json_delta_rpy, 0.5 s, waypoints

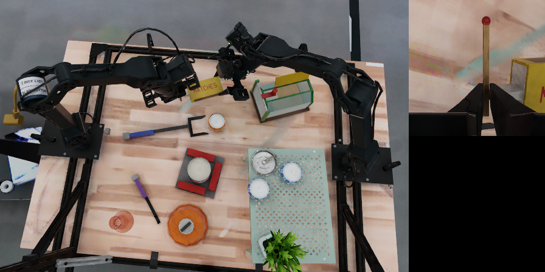R 211 6 105, -21 57 -79, -94 -35 -1, 58. L 163 136 105, 19 -25 -95, 35 -89 30, 5. Camera -200 25 1005, 25 2 -97, 9 -100 1

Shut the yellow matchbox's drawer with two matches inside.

{"right": {"position": {"x": 2.6, "y": -1.2, "z": -1.2}, "rotation": {"roll": -0.1, "pitch": -0.1, "yaw": -0.4}, "grip": 0.58}, "left": {"position": {"x": -6.4, "y": 6.2, "z": 31.8}, "rotation": {"roll": -0.4, "pitch": 0.6, "yaw": -0.4}, "grip": 0.00}}
